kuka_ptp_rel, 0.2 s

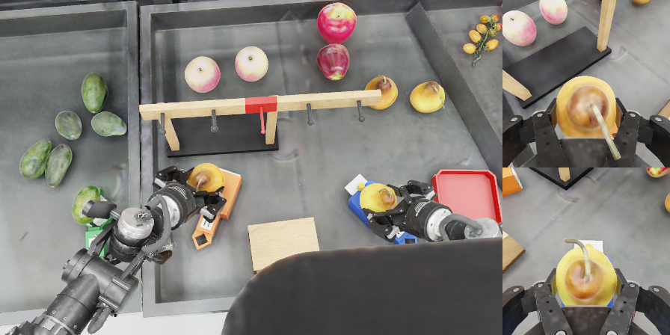R joints 10 -18 54 54 19 -4 -26, 363 -224 74, 49 44 -75, 67 -74 0, 70. L joints -14 9 -51 -69 -24 25 6, 398 135 113, 56 -38 -74, -56 -83 -1, 67. Camera 101 48 1053, 33 0 -94, -1 -100 0

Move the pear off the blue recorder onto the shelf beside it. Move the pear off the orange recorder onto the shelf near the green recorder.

R: PTP_REL {A1 -0.42, A2 -0.53, A3 0.21, A4 1.35, A5 0.16, A6 -0.95, A7 0.14}
R: GRIP(63.8)
L: PTP_REL {A1 4.56, A2 4.14, A3 -0.65, A4 -6.62, A5 -3.78, A6 0.48, A7 -4.23}
L: GRIP(61.5)
